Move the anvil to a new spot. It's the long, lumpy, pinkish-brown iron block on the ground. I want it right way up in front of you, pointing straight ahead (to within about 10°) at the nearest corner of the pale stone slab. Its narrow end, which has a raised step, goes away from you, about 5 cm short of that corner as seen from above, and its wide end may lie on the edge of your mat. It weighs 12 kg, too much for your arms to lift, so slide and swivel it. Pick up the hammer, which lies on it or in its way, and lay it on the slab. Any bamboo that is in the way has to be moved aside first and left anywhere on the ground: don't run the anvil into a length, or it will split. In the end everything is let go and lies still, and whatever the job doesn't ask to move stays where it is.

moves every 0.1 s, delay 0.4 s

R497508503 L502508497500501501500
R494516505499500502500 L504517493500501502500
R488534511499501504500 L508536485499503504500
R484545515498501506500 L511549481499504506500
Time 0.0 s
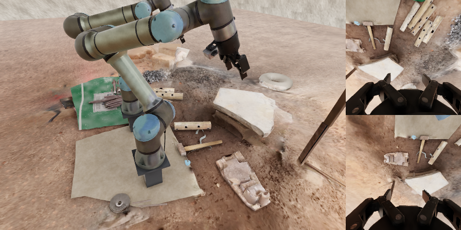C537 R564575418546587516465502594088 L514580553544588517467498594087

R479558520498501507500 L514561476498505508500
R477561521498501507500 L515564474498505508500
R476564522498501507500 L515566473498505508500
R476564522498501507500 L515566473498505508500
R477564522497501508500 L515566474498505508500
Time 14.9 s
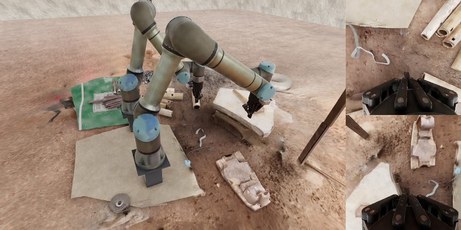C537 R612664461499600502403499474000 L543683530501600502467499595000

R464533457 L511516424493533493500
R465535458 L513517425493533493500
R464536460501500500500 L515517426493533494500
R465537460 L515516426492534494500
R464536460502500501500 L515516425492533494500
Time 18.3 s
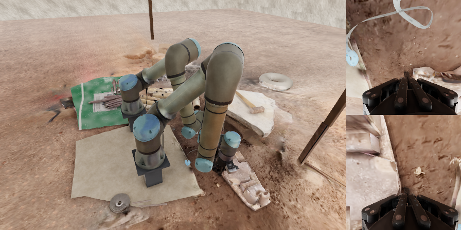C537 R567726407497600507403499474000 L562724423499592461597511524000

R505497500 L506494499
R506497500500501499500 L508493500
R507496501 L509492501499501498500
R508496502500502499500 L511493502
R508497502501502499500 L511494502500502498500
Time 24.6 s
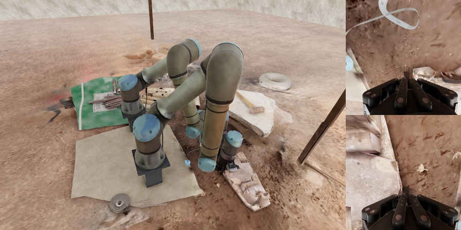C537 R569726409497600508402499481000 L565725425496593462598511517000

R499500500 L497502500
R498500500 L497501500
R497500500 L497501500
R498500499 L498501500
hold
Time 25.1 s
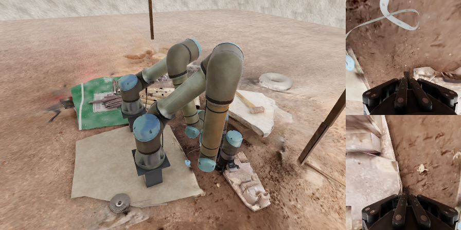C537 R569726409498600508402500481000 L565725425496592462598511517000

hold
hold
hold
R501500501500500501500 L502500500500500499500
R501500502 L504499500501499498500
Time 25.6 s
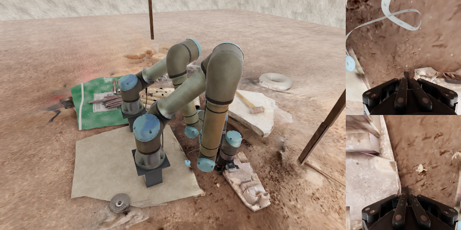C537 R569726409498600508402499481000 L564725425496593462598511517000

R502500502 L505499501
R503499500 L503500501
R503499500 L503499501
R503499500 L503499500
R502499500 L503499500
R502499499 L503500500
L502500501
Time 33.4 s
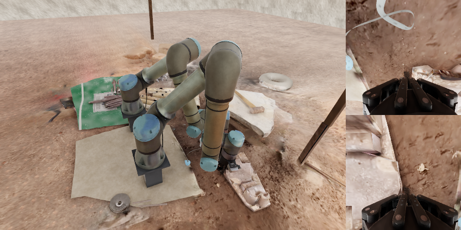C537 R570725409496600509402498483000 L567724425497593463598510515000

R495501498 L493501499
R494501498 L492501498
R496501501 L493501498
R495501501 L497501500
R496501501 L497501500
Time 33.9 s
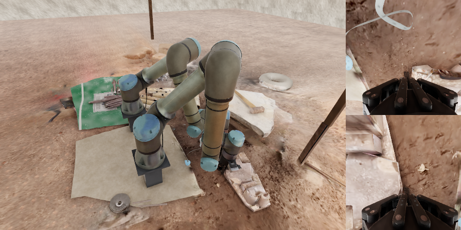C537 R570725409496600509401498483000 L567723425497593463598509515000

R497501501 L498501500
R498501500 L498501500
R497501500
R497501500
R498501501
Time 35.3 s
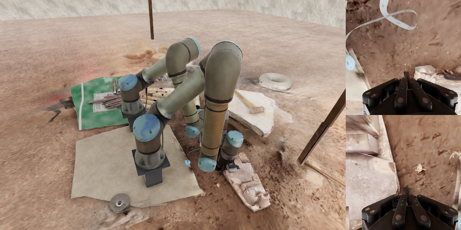C537 R569726409496600509401498483000 L565723424497593463598510515000

R501500500 L502500500
R502499500 L503500500
R503498500 L504498500
R505497500 L503498500
R504497500 L502498500
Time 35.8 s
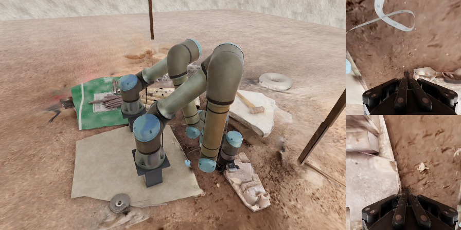C537 R570727410498600509401499485000 L566725425497593463599509515000

R505496500 L504496500501501500500
R506495501500501499500 L505494500501502499500
R507495501500502499500 L506494501502502498500
R508495501501503498500 L507494501502502497500
R508495500 L507495501502501497500
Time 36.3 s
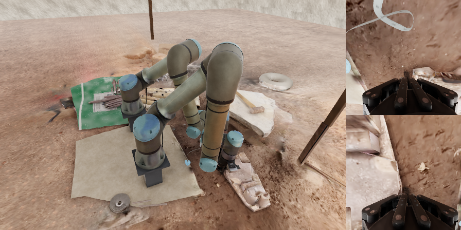C537 R570726410497600509401498485000 L567725426497593463599509514000

R508495501501502498500 L507495501501502497500
R508495500501502499500 L507495500501502498500
R508496500 L507495500502502497500
R508496501501502499500 L508495501502501497500
R508496500500503498500 L507496501502501497500
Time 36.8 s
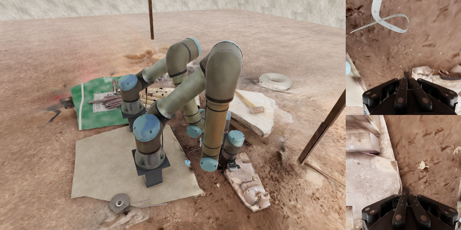C537 R571725411497599510401499487000 L568724426498594467599507512000

R508496500500503498500 L506496501
R507496500 L506496501501501498500
R507496500 L505497500
R506497500 L504497500
R506497499 L503498499
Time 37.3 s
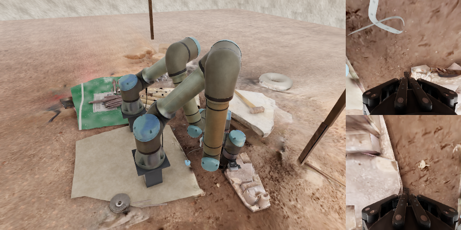C537 R572725411497599511400498491000 L570723427499595469599504509000

R505498499 L503498499
R505498499 L503498499
R505498499 L503498500
R505498499 L503498500
R505498499 L503498499
R505498499 L503498499
R505498499 L503498499
R505498499 L503498499
R505498499 L503498499
R505498499 L503498499
R500498499 L498499499
R495498498501499499500 L493499498
R495504498501498499500 L493506499500498499500
R497511499500497500500 L497513499
R500511500 L501512500
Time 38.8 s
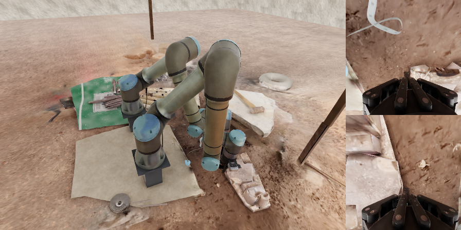C537 R573724411498599511400499492000 L571723427500595470600503509000

R501505500 L501507500
R502500499 L502500500
R502500500
R502499500 L502499500
R503498500 L503498500
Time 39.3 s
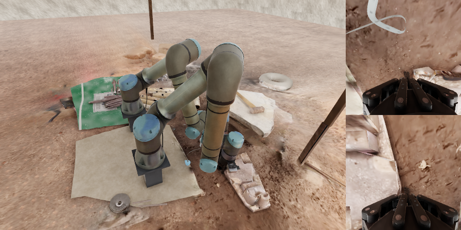C537 R571727411498599512401499489000 L569726427501595470599502510000

R504497499 L504497500
R505497499 L504496499
R506496499500501499500 L505495499
R508495500501502499500 L507493500500501499500
R509494500 L509493500
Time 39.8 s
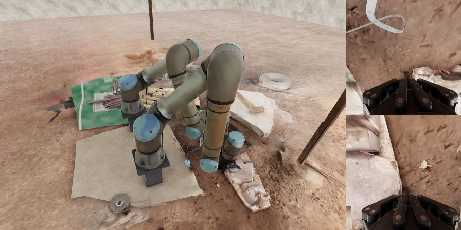C537 R572727411498599512401499489000 L570726427501595470599502510000

R509495500501502499500 L509493501501502499500
R509495500500503499500 L508494500
R509496500500503499500 L508494501501502498500
R510496500500503498500 L509494501500502498500
R510496500501502498500 L509495501501503498500
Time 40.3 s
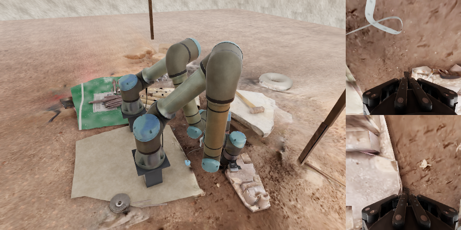C537 R573726411497599513400498491000 L571725427500596471600502509000

R510495500 L509496501
R509495500501502499500 L508496501501502498500
R500500500500500500500 L500500500500500500500
R500500500
R497501499 L494503498
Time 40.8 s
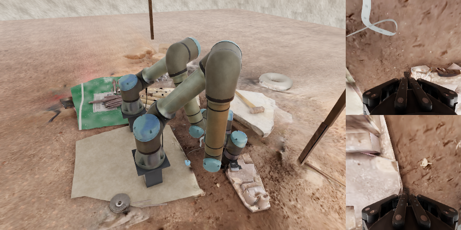C537 R574725412497599514400498494000 L573724428500596472600502506000

R495501497 L495503499
R494501497 L495503499
R494501498 L497501500
R498500499 L497501500
R498500499 L497501500
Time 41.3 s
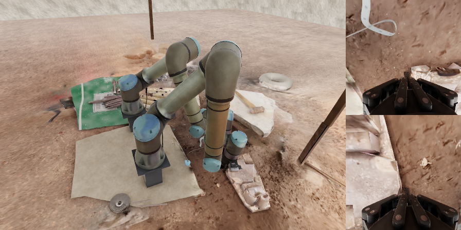C537 R574725412497599514400498494000 L573723428500596473600501505000

hold
hold
hold
hold
R502503501499500499500 L502503500499500500500
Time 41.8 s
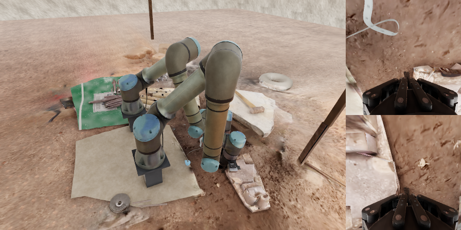C537 R572725412497599514400498494000 L571724427500596473600502505000

R505506501498500498500 L504507501497500500500
R505506502 L504507501
R504503501 L503504501
hold
R501500501
R502499500 L502500500
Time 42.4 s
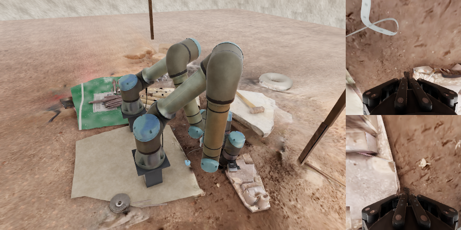C537 R573726412498599512400499494000 L572725428500596471600502505000

R503498500 L503499500
R504497500 L504498500
R504497500 L504497500
R505497500 L506495500501501499500
R506496500501501500500 L508493500
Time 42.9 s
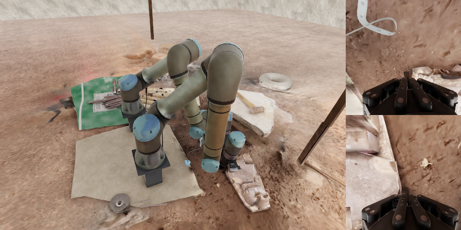C537 R574727412498599512400499494000 L573725428500595470600502505000

R507495501501502499500 L509492501501502498500
R508495501501503499500 L510492500500502497500
R508495501501503499500 L510493501500502497500
R508495501 L510493501501502497500
R508495501501502500500 L510493501501502498500
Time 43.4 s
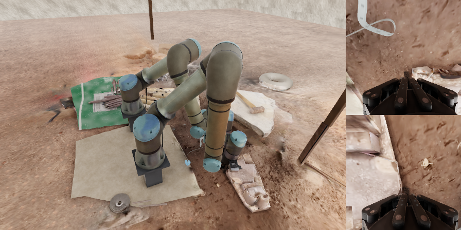C537 R574726412497599513400498495000 L573725428499596472600502504000

R507496501501503500500 L509494501501502498500
R507496501 L509495500500502498500
R507497501 L507495501
R506497500 L507496500
R505498500 L505497500
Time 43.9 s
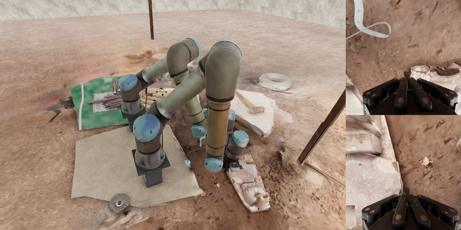C537 R576725412497599514400497499000 L576723428500596473600500500000

R500500500500500500500 L500500500
R500500500 L500500500500500500500
R497500500 L496502499
R495504499 L496502499
R495502499 L496502499
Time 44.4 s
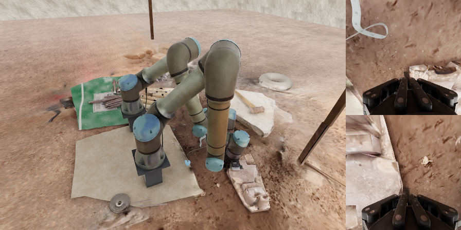C537 R577724412497599515400497501000 L577723428500596473600500499000

R494502499 L497501500
R497500500 L497501500
L498500500
hold
hold
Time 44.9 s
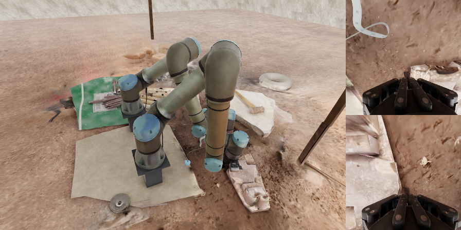C537 R575724412497599515400497501000 L576723428500596473600500499000

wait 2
R499489497 L499488497
R498478495 L498477494
R503464487 L503464485
R509460480 L509460478498499501500
R528462468501499500500 L526463465496499501500
R541468461501498499500 L536470457494498502500
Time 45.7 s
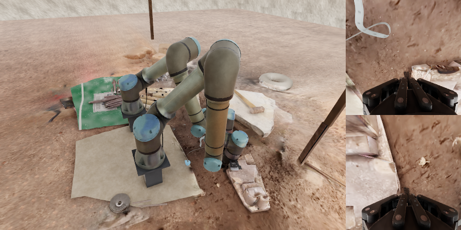C537 R574722412497599515400497501000 L575721428500596473600500499000

R552474456502498499500 L545478451493498502500
R550477456501498499500 L544482453493498503500
R551483453502498500500 L546487453493499502500
R550488452 L548490454494498502500
R550494449502498500500 L549497454494498502500
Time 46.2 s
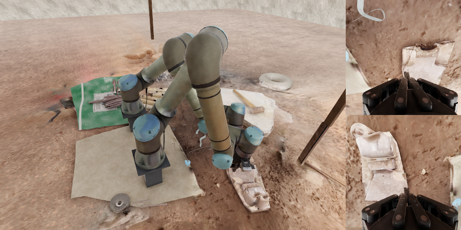C537 R584706399497599516400497499000 L584705414499595468600501500000

R549497449 L550500455493498503500
R544501452502498499500 L543506460494499503500
R540502457502498500500 L537508464494498502500
R527512472 L523515473497499501500
R518521484 L513521478
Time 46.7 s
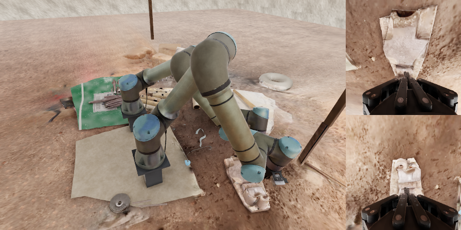C537 R608700377497598518400498496000 L606699392497591458600504503000

R505530498 L502526484
R502531502 L499528486
R498528505 L497525488
R498524506 L498522490
R498514504 L499514494
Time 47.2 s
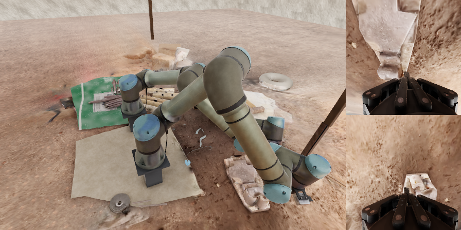C537 R621704363497598519400498494000 L619705378496588452600507504000

R499507502 L500507498
R499502501 L500502500
hold
hold
hold
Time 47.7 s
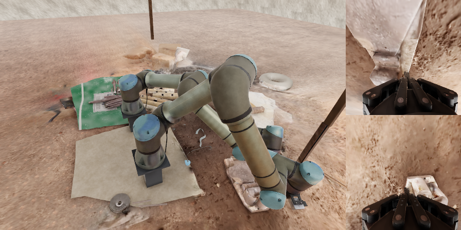C537 R621714364497598519400498494000 L618713374496588452600507504000

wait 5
R498500501 L498500500
R495500501 L495501500
R494500501 L494501500
R496499499 L496497499
R498499499 L497497499
R498498498 L497497499
R499498499 L499497500
